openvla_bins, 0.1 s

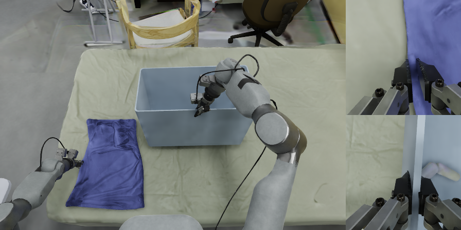R 109 0 1136, -31 54 78, -7 -83 55, 9. L -526 272 1379, 9 12 99, 99 12 -10, 9. Camera 1352, -2 -47 -88

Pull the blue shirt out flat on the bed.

129 137 130 132 128 128 0 125 127 129 128 127 128 0
